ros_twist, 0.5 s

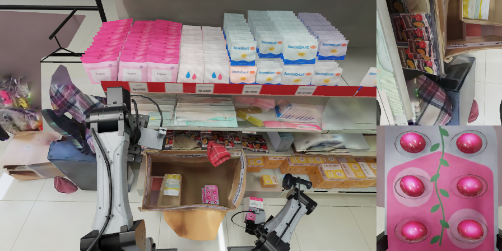R 190 -337 55, 47 -7 -88, -17 -99 -1, 74. L 312 213 735, 41 -9 -91, -90 13 -42, 98. Camera -59 73 1268, 63 -3 -77, -3 -100 2

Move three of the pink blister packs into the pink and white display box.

right_twist: {linear: {x: 0.003, y: 0.001, z: -0.008}, angular: {x: 0.00, y: -0.02, z: 0.00}}
right_gripper: {position: 0.033}
left_twist: {linear: {x: 0.000, y: 0.000, z: 0.000}, angular: {x: 0.00, y: 0.00, z: 0.00}}
left_gripper: {position: 0.098}
